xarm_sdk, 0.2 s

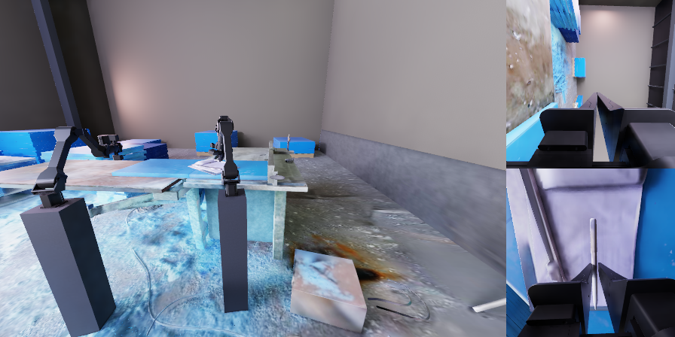R 432 -335 79, 12 12 -99, 68 -74 -1, 7. L 634 420 171, 100 2 3, -3 1 100, 0. Camera -842 -387 378, 95 -14 -28, -15 -99 0
right.set_servo_cartesian([431.9, -334.6, 78.5, -179.5, -9.8, 42.5])
right.set_gripper_position(71)
left.set_servo_cartesian([633.6, 420.1, 171.2, 88.6, 0.3, 90.9])
left.set_gripper_position(0)

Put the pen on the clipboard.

right.set_servo_cartesian([432.0, -334.6, 73.3, -179.6, -9.6, 42.8])
right.set_gripper_position(34)
left.set_servo_cartesian([633.5, 420.1, 171.1, 88.5, 0.3, 91.0])
